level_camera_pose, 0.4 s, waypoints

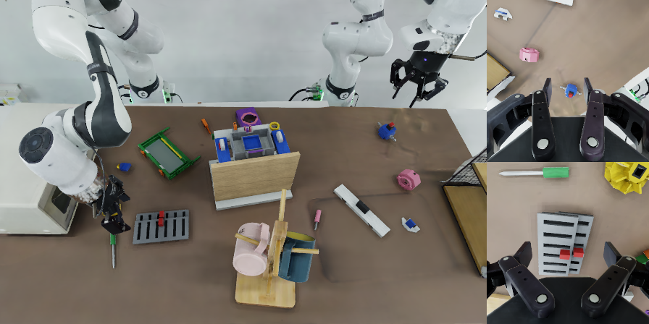R -304 778 372, 20 98 6, -23 -1 97, 88. L 455 568 627, 0 100 0, -74 0 68, 45. Camera 884, 2 81 58, 100 -2 0
R424695343520598506477499597088 L614642407500600500426500568045

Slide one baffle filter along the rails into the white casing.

R424706339526597504489499599088 L614642407500600500426500567045
